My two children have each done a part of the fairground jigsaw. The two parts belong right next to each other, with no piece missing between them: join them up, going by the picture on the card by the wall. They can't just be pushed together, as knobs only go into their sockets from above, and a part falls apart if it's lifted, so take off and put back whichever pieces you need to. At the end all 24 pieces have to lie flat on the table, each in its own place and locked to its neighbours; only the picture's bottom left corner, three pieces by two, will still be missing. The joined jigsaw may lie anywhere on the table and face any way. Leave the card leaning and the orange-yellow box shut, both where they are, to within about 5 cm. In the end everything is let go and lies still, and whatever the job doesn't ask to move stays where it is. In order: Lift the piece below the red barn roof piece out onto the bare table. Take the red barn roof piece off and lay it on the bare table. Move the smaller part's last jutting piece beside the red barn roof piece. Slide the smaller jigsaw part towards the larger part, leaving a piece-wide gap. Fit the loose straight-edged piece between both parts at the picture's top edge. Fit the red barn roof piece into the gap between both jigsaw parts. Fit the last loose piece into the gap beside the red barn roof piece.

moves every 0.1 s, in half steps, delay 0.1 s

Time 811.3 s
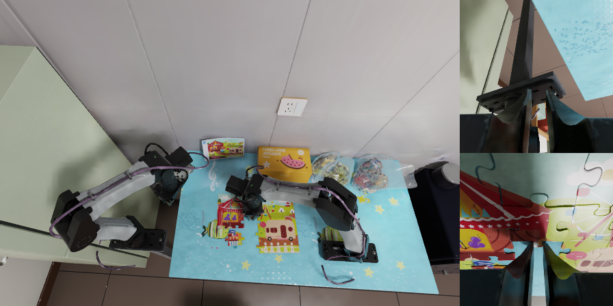C562 R518751306500600500600500502010 L440725315502600501586499449016

R504512497
R501504498499500497491
R498498499500500500491
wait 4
R499498502
R499496502
R499496502
R499496502
R499496502
R499496502
R499496502
R499496502
R499496502
hold
hold
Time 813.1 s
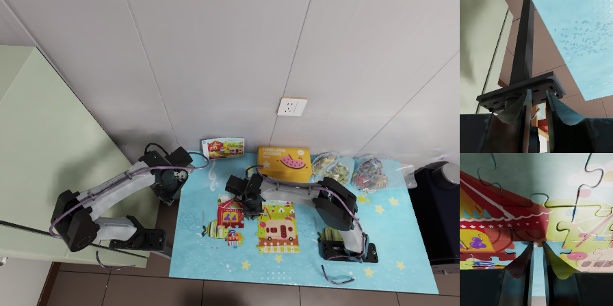C562 R518751307500600500600500502010 L440725315502600501586499449016

hold
hold
hold
hold
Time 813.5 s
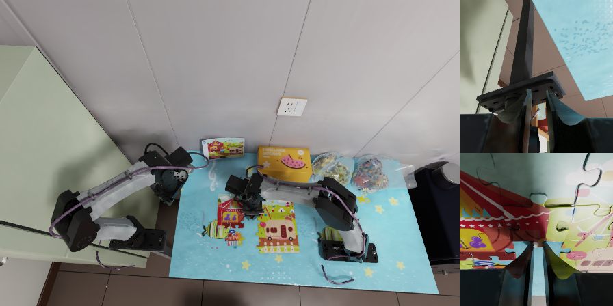C562 R518751307500600500600500502010 L440725315502600501586499449016

hold
hold
hold
R497500501
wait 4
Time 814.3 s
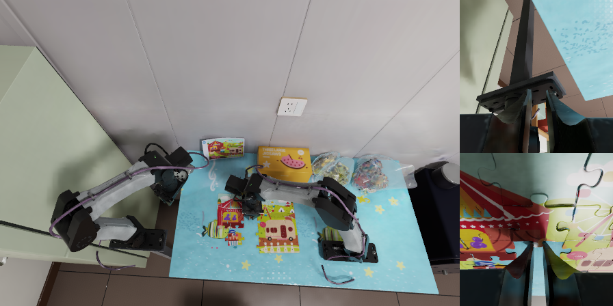C562 R518751307501600500600499502010 L440725315502600501586499449016

R499500497
R498500495502498501491
R498500495
R500500496
R498500495
R499500493
R499500493
R499500493
R499500493
R499500493
R500500496
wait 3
R500498496
R500498496
R500498496
R500498496
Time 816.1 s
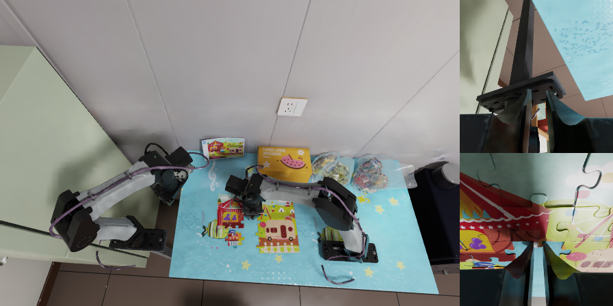C562 R518751307501600500600499502010 L440725315502600501586499449016

R500498496
R500498496
R500498496
R500498496
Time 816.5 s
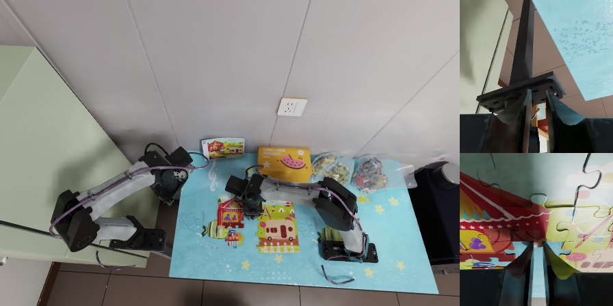C562 R518751307500600501600500503010 L440725315502600501586499449016

R500496496
R500496496
R500498496
R500498496
R499496497
R500498496
R498492499
R496490503497500501491
R496490503
R496490503
R495490502
R495490502
R496490503
R496490503
R496490503
R496490503
R496490503
R495490504
R493492505
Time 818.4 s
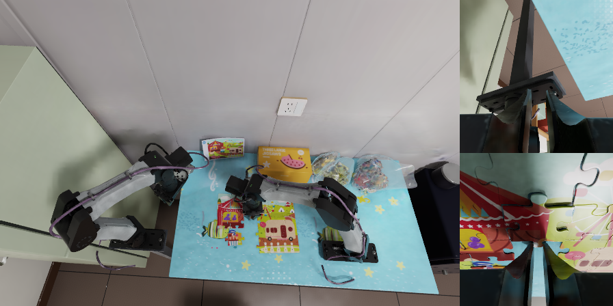C562 R518751307501600501600499503010 L440725315502600501586499449016

R495496504
R496498503
R496500503
R496500503
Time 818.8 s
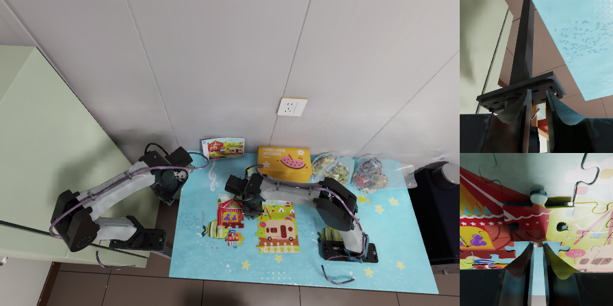C562 R518750307501600501600499503010 L440725315502600501586499449016

R496500503
R496500503
R496500503
R495500502
R495500502
R495500502
R496500500
R495498502
R495498502
R494498503
R495498502
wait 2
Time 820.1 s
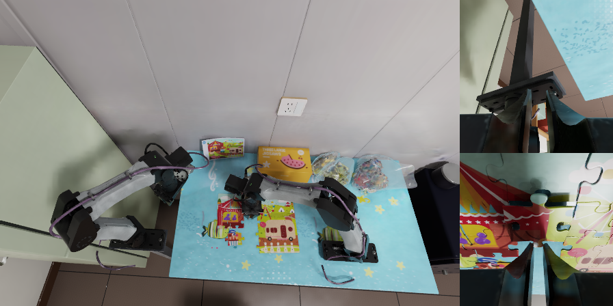C562 R517749307500600501600500503010 L440725315502600501586499449016

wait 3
R501504498
R501504498
R501506498
R503506499
R502504501
R502506501
R504508497
R506510497
R505508498
R505506498
R504506497
R504508497
R504508497
R504508500
R504508500
R505508498
R504506497
R504508497
R504508497
R505508498
R504508500
R504508500
R504508497
R504508497
R505510498
R505510498
R505510498
R505510498
R505510498
R505510498
R504510497
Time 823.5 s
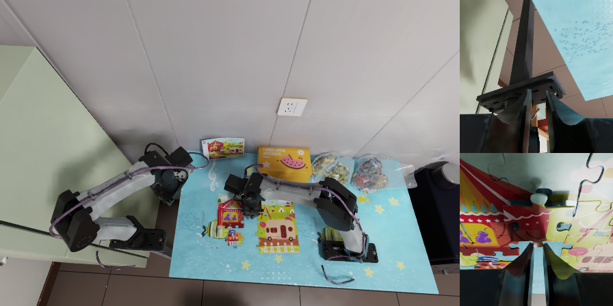C562 R517749307500600501600500503010 L440725315502600501586499449016

R501508498
R497504501
R496504503
R497504501
R497504501
R496504503
R496502503
R495502502
R495502502
R495502502
R499480497
R504460493
R513442484
R521426477
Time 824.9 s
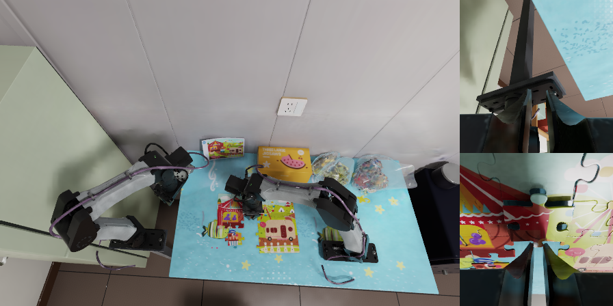C562 R518749307502600500600498503010 L440725315502600501586499449016

R521424477
R523438478
R514468491500504500491
R504490502500504500491
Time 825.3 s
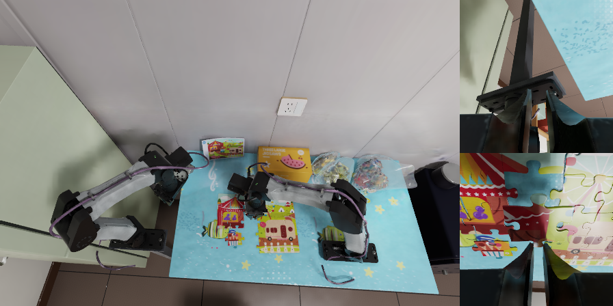C562 R520741305499600501600501504010 L440725315502600501586499449016

R494504508
R487512511
R485512510
R482520513501502503491
R478518516502502505491
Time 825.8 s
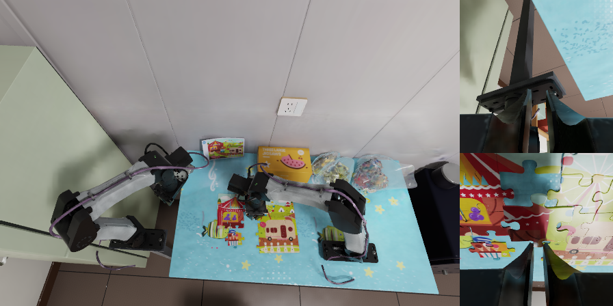C562 R520743305500600501600500504010 L440725315502600501586499449016

R476516517503502508491
R478518516501502507491
R481520515502502505491
R484524514
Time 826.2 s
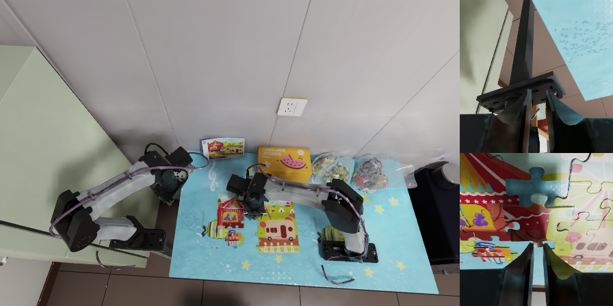C562 R518745305499600501600501504010 L440725315502600501586499449016

R486520513
R489518512
R489516512
R492514511
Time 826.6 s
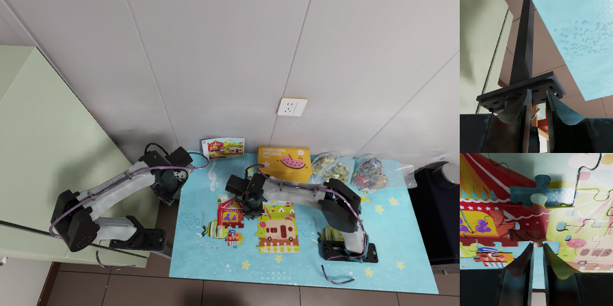C562 R517747306498600501600502504010 L440725315502600501586499449016

R494512511
R494510511
R494510511
R495510509
R495510509
R495510509
R495510509
R495510509
R498508508
